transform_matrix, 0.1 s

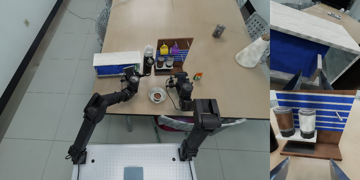R 475 -309 115, 98 6 -18, 6 -100 1, 62. L 546 -12 102, 98 2 -18, 7 -96 26, 27. Camera -88 -31 921, 50 0 -87, -3 -100 -2
right matrix: 0.182 0.062 0.981 0.475 0.018 -0.998 0.059 -0.309 0.983 0.006 -0.183 0.115; gripper: 0.062
left matrix: 0.172 0.071 0.983 0.546 0.269 -0.963 0.023 -0.012 0.948 0.260 -0.185 0.102; gripper: 0.027

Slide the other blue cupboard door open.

right matrix: 0.182 0.060 0.981 0.475 0.017 -0.998 0.058 -0.310 0.983 0.006 -0.183 0.115
left matrix: 0.153 0.087 0.984 0.547 0.267 -0.963 0.044 0.051 0.951 0.257 -0.170 0.104
